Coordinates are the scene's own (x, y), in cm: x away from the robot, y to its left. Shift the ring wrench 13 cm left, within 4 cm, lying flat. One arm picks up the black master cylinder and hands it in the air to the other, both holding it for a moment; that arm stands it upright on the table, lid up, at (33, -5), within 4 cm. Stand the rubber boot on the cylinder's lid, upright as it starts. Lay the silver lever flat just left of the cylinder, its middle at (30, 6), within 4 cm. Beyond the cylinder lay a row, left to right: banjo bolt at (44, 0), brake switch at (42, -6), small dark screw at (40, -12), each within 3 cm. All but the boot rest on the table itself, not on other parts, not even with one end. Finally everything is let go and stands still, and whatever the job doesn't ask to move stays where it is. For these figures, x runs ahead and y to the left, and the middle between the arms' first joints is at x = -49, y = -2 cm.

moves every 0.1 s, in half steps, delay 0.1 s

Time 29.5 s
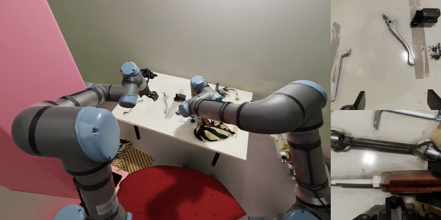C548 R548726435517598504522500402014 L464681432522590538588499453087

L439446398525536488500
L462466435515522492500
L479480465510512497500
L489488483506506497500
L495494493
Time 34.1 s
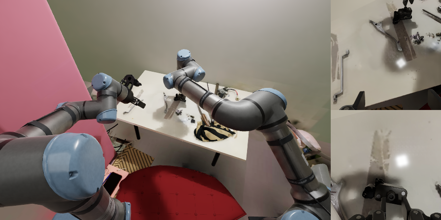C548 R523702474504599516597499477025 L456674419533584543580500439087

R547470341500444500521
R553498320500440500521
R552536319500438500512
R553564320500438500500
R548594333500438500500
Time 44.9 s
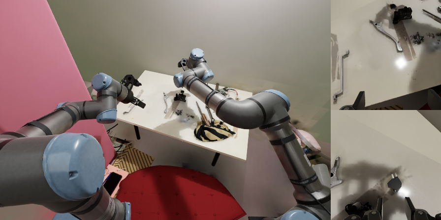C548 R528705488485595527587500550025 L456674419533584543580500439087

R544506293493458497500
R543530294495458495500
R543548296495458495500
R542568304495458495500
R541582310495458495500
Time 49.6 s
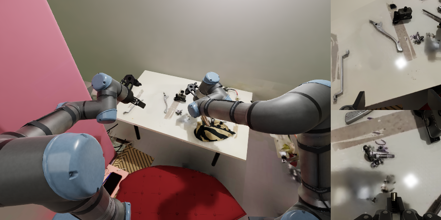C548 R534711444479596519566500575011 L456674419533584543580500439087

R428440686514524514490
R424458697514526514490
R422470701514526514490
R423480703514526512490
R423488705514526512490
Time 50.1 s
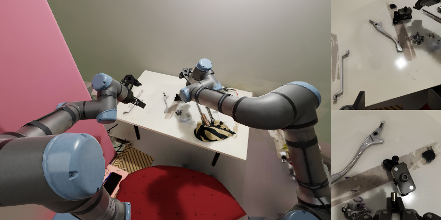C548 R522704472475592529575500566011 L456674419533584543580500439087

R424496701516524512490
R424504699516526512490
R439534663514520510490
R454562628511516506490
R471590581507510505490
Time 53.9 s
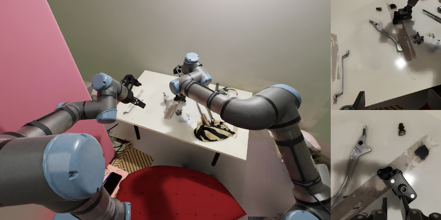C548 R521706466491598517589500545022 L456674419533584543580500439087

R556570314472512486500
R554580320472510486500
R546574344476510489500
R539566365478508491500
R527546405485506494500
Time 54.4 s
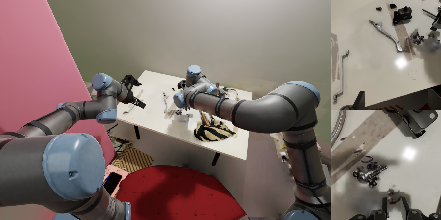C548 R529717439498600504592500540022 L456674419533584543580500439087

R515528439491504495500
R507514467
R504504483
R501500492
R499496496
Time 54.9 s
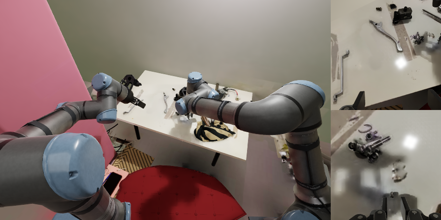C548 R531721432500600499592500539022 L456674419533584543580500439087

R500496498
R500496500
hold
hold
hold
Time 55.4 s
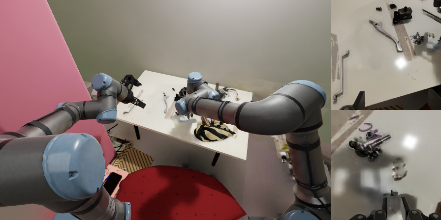C548 R531721432500600500592500538022 L456674419533584543580500439087

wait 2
R497518505500506500500
R495534509500514500500
R495542509500514500500
R497546507500510500500
R499536504500506500500
R500528502
R502520500
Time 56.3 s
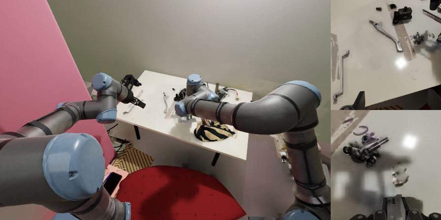C548 R530725433500600500594500534022 L456674419533584543580500439087

R502516498
R502512498498502500478
R502510498498502500478
R502508498498500500478
R502506498
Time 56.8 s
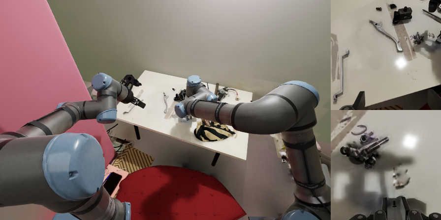C548 R530727433500600500594500533013 L456674419533584543580500439087

R502502500500500500487
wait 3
R502466500
R502432500502500500496
R504394526506500501496
R504358558513500504496
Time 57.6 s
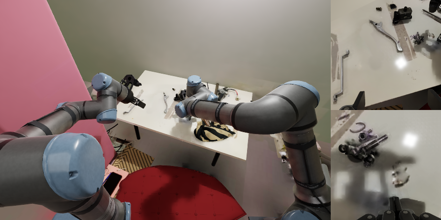C548 R531724433500600500594500533004 L456674419533584543580500439087

R510366608517500506496
R516382649519500507496
R522406681519500507496
R525432700519500507496
R527454712519500505496
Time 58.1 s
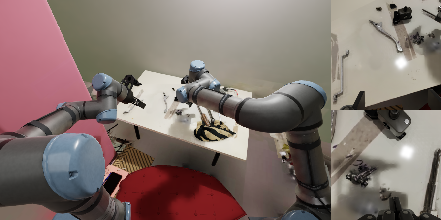C548 R533707452497600508594500533004 L456674419533584543580500439087

R530470718519500505496
R530486718519500505496
R530498716519500505496
R524530678517498506496
R520560639513498504496
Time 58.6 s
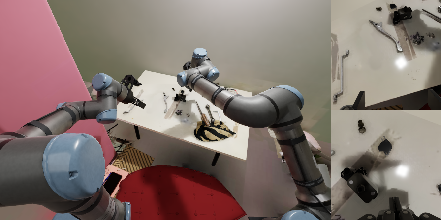C548 R537705484494598517595500533004 L456674419533584543580500439087

R513590589508498503496
R508610553
R504600530
R502586514
R501564508
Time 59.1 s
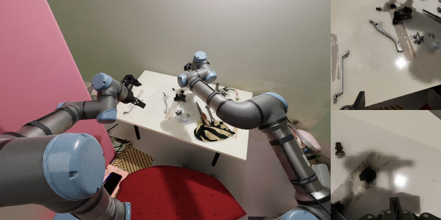C548 R538719495492598521594500533004 L456674419533584543580500439087

R500552502
R500534502
R500520500
R498508500500500500514
R498502500500500500511
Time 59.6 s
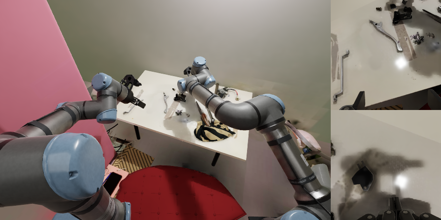C548 R538726495492598521594500533004 L456674419533584543580500439087

R498498500500500500511
R498496500500500500511
R498496500500500500506
R498496500
R498496500
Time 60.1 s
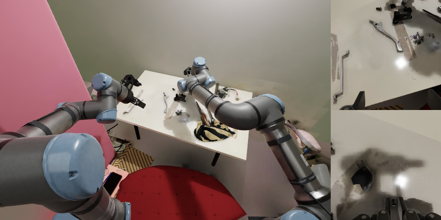C548 R538726495492598521594500533015 L456674419533584543580500439087

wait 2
R500464500
R500430500
R502380500504500501500
R502334500508502503500
R519324467510502503540
R537324436513502504540
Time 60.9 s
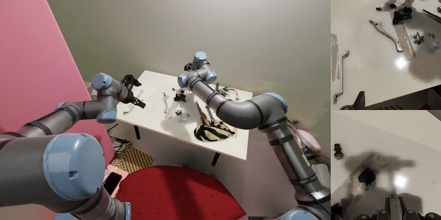C548 R538714495492597522594500533015 L456674419533584543580500439087

R561350392513502504540
R581374361515502504540
R594394339515502504540
R604408327513504504540
R607416321513504504534
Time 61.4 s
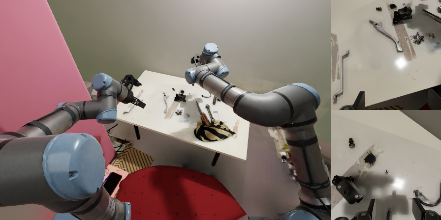C548 R548691478490595529595500532055 L456674419533584543580500439087

R609420318513504504532
R597432336513502504528
R586440356510502503515
R562460398508502503500
R541474435
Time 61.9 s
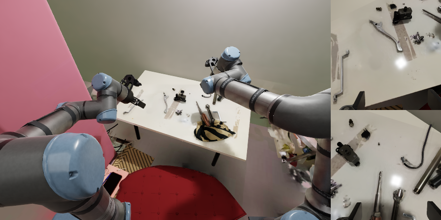C548 R562680453489593534595500531087 L456674419533584543580500439087

R523486464
R514492482
R509496491
R505498495
R504498497
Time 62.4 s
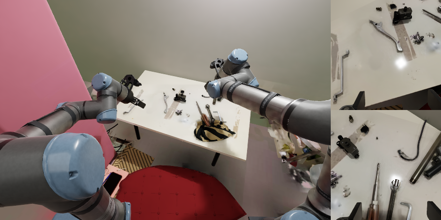C548 R565678449488593536595500530087 L456674419533584543580500439087

hold
hold
hold
hold
hold
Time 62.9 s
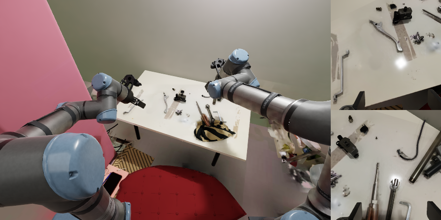C548 R565678449488593536595500530087 L456674419533584543580500439087

hold
hold
hold
hold
hold
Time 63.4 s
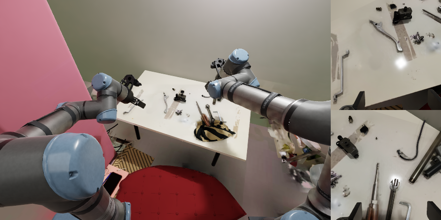C548 R565678449488593536595500530087 L456674419533584543580500439087

hold
hold
hold
hold
hold
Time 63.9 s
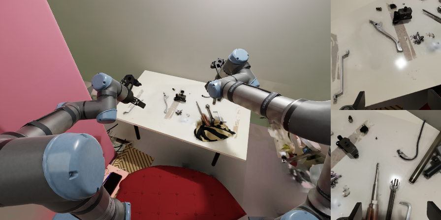C548 R565678449488593536595500530087 L456674419533584543580500439087

done
